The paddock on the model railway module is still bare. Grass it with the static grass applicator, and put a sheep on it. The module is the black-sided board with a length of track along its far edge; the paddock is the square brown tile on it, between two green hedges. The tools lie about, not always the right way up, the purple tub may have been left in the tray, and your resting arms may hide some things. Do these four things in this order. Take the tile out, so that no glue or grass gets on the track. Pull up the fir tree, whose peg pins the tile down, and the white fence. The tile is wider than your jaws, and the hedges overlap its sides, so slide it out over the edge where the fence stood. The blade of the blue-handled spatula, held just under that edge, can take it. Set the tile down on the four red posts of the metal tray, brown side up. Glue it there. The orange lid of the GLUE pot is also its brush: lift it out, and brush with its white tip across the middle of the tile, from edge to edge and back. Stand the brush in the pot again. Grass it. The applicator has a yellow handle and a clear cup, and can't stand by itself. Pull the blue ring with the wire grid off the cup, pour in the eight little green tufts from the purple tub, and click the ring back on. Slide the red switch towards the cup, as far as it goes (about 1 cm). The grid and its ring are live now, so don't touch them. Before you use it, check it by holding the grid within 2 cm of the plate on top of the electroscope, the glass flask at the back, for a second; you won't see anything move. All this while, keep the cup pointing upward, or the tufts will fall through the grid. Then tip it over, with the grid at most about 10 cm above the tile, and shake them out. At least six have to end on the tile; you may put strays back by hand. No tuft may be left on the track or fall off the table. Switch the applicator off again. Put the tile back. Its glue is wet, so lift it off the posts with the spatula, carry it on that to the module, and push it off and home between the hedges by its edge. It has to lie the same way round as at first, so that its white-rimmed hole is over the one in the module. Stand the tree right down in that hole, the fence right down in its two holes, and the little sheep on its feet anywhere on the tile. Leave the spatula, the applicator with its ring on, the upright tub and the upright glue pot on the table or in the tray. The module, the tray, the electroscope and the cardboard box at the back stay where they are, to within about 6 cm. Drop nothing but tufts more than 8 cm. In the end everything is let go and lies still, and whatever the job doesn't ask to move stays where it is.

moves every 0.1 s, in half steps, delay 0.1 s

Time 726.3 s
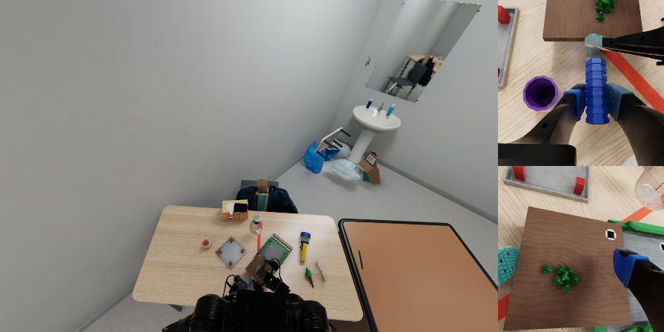C546 R518785332452560564564474572094e574735262 L501785310546572553574502433020e437726258

R533504528
R533504528502504496500
R535504529502504496500
R541502534504506493500
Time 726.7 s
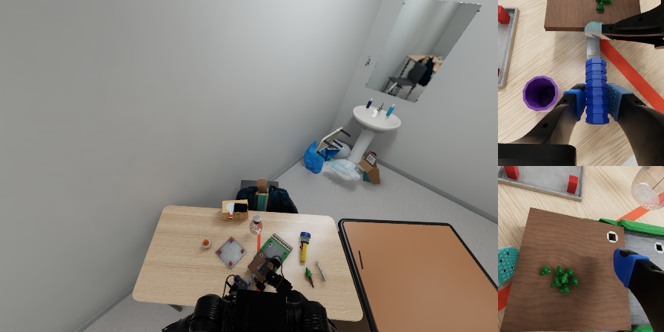C546 R520785334449560562563477574095e575734264 L501785310546572553574502433020e437726258

R548502542504508491500
R554502545504510491500
R558502549505512489500
R544504533502508492500
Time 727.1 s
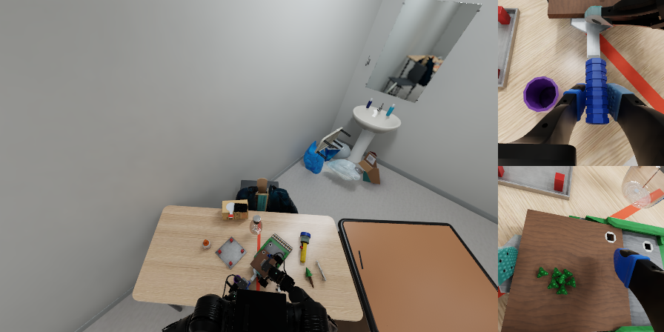C546 R525785341451559564564474572095e576734267 L501785311546572553574502433020e437726258

R532504525500504496500
R536504527500504496500
R538504528501504494500
R538504528501504494500
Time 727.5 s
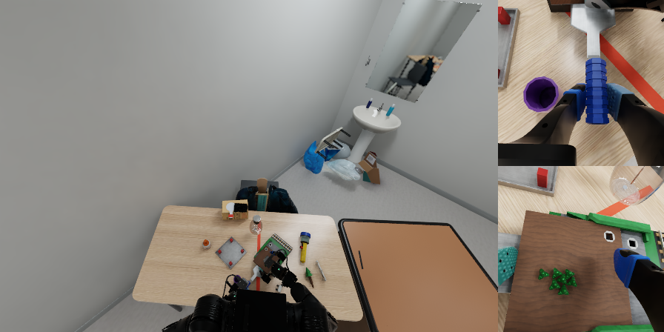C546 R529785344451559564564474572095e576734269 L501785311546572553574502433020e437726258

R534506526500504496500
R529504519500504496500
R526504515499504493500
R524504514498504495500
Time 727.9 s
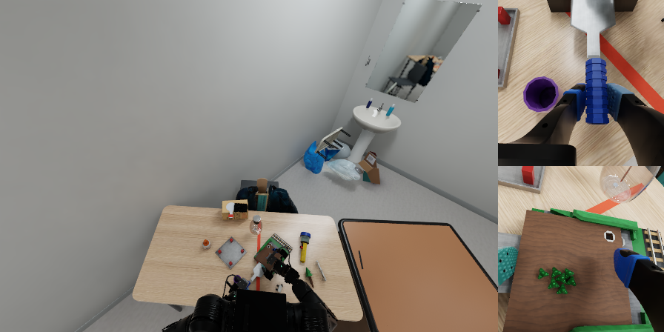C546 R531785347451559564564475573095e577733271 L501785311546572553574502433020e437726258

R527504518500504496500
R530504520501506494500
R534504521502508492500
R530504517502506492500
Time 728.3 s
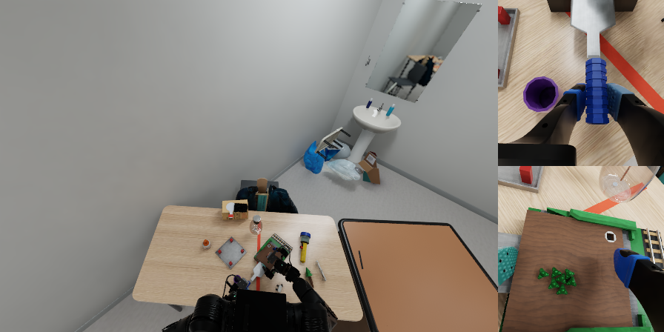C546 R532785348450560563563476574095e577733272 L501785311546572553574502433020e437726258

R530504520502508492500
R531504518502508492500
R531502518503508490500
R527504513502508492500
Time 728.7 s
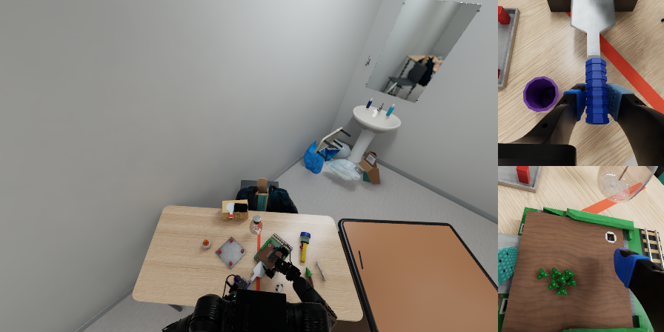C546 R532785349450559563563476573095e577733273 L501785311546572553574502433020e437726258

R526504511502506492500
R525504513502506492500
R525504513502506492500
R526504511502506492500
R526504511502508492500
R523504507502508492500
R522504504502508492500
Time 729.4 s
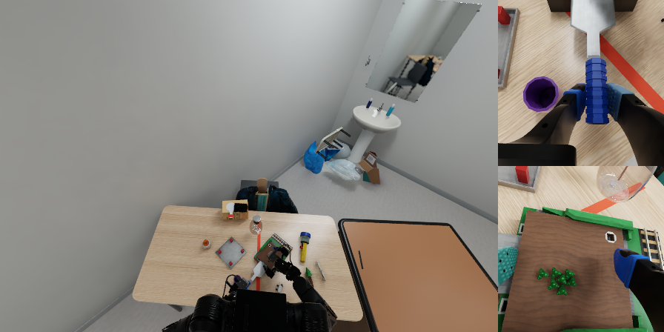C546 R533785349450559563563476573095e577733273 L501785311546572553574502433020e437726258

R521502504502508492500
R519500503501506494500
R513500502
R507498504
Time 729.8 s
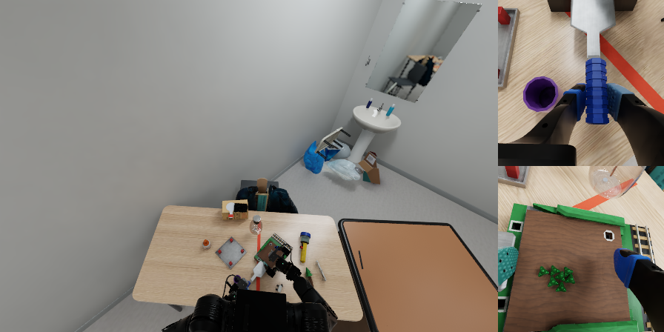C546 R535785350454560565565473571095e577733273 L501785311546572553574502433020e437726258

R508498506
R507498508
R506498505
R508498506
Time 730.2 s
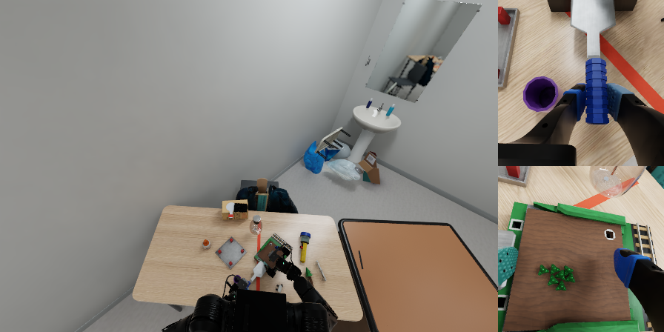C546 R535785350453561564564474572095e577733273 L501785311546572553574502433020e437726258

R508498506
R508498506
R508498506
R508498506
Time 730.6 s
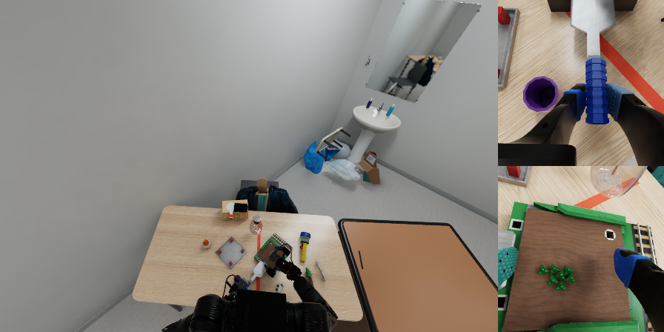C546 R535785350453561564564474572095e577733273 L501785311546572553574502433020e437726258

R506498505
R504498504
R504498504
R503498504
hold
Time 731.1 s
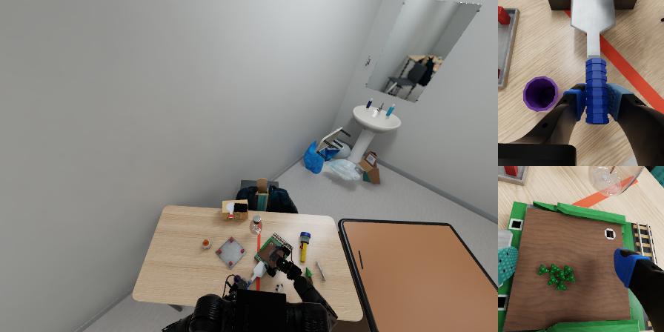C546 R536785351454561564565474571095e577733273 L501785311546572553574502433020e437726258

hold
hold
R497492496
R496488491
R493470483
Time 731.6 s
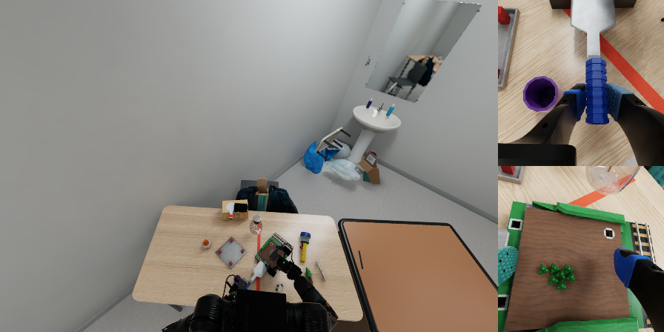C546 R537784351456561565565472571095e578732273 L501785311546572553574502433020e437726258

R488452479496498503500
R493446474492500503500
R497452470486502502500
R514476467479506498500 L494492499499498502490
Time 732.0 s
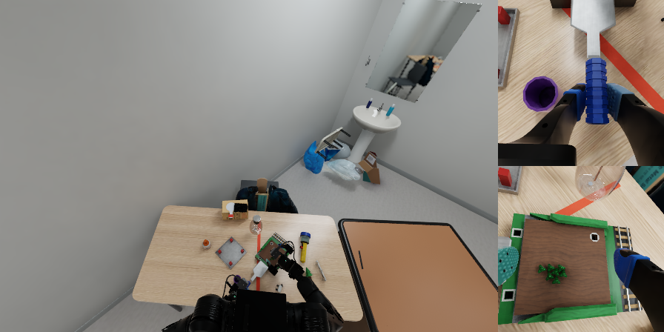C546 R539774349461565565568473568095e582730270 L501785311546572553574502433020e437726258

R525494468474508498500 L488486496
R535512466470512496500 L487482491500502500490
R539518466469516496500 L485484486501504498490
R541518467469516496500 L479504479502510496490
